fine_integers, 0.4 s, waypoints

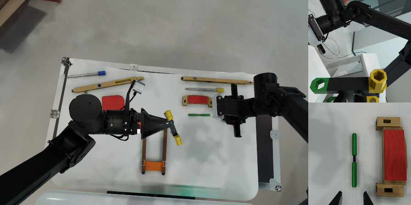R 364 -206 47, -3 58 -81, 100 5 0, 22. L 288 -25 270, 7 -99 -11, -32 -12 94, 8. Camera 226 3 759, 22 1 -98, 7 -100 0
36397,-20614,4656,-18164,-19040,-5809,2222,28818,-2523,27003,16722,-2168,3034,759

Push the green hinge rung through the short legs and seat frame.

36235,-19399,1355,-18209,-19088,-5697,2164,28815,-2540,27005,16719,-2167,3032,0
